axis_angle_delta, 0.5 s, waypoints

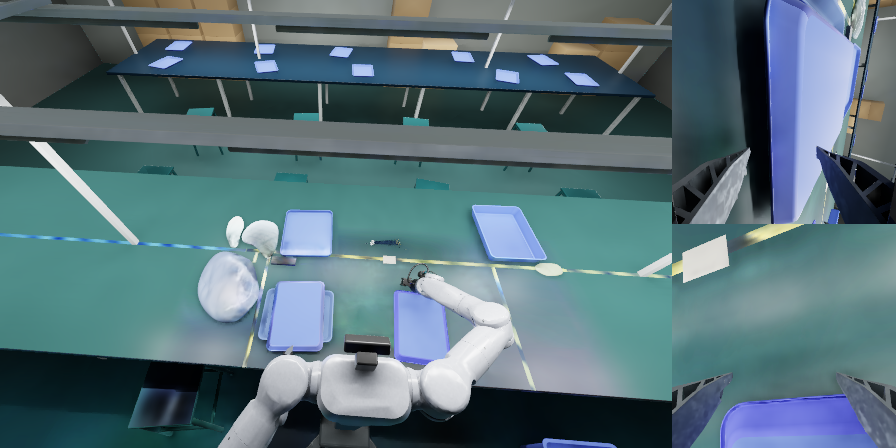R 523 -281 32, 44 13 -89, -19 -95 -23, 82. L 168 256 46, 86 -8 -51, 51 4 86, 54. Camera -122 73 1276, 64 3 -77, 6 -100 1

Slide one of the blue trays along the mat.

right position: 0.1 0.0 -0.8; rotation: 0.01 -0.77 0.64 0.2
left position: 0.4 0.0 -0.8; rotation: 0.47 0.11 -0.88 0.2; gripper: 5.3
